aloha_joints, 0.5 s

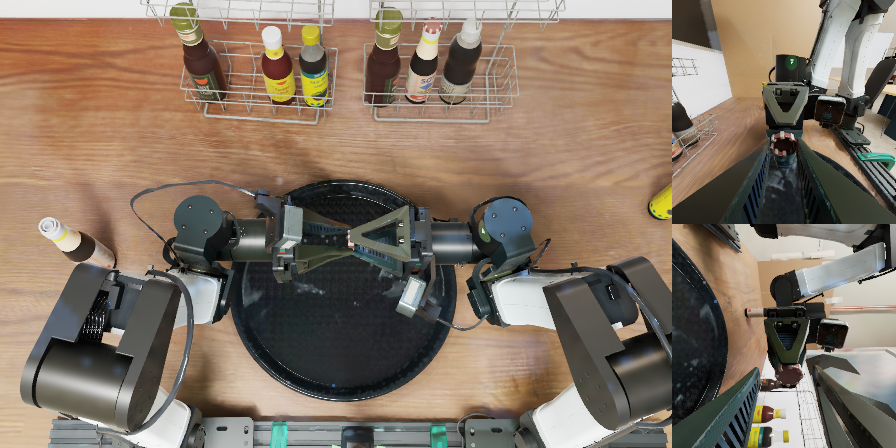R joints 19 101 26 77 -71 -88, 253 4 193, 0 100 1, -1 -1 100, 54. L joints -14 99 25 77 77 -3, 255 23 196, 0 -100 0, -100 0 0, 28. Camera 28 30 896, 34 1 -94, 0 -100 0
[-0.247, 1.736, 0.443, 1.338, 1.343, -0.048, 0.30, 0.332, 1.764, 0.460, 1.348, -1.246, -1.538, 0.59]

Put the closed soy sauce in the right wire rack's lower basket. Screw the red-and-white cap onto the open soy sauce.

[-0.247, 1.734, 0.443, 1.338, 1.343, -0.048, 0.26, 0.332, 1.757, 0.461, 1.344, -1.246, -1.538, 0.27]
